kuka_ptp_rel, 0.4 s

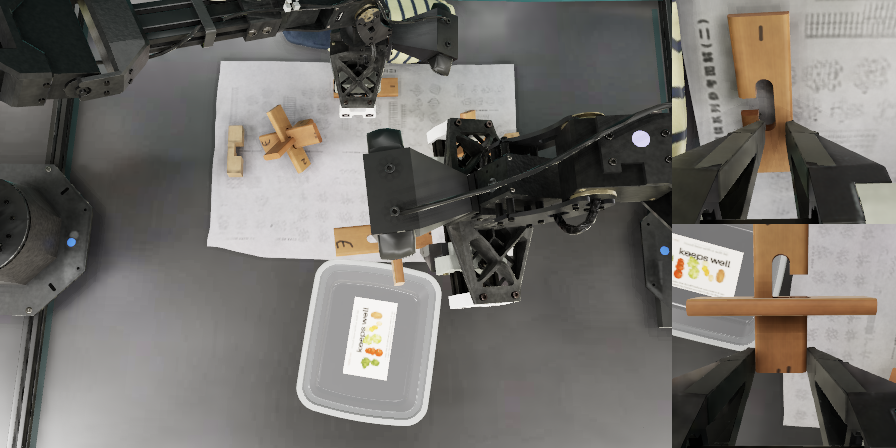R joints 3 -5 7 1 66 -4, -24 -56 245, -4 37 -93, 99 12 1, 27. L joints 27 38 -15 -1 66 27, 231 13 22, 0 -1 -100, -100 -2 0, 10. Camera -141 14 790, 22 3 -98, 3 -100 -2

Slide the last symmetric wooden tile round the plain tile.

R: GRIP(0.0)
L: PTP_REL {A1 0.75, A2 -0.71, A3 0.24, A4 -0.18, A5 1.34, A6 0.07}
L: GRIP(40.0)
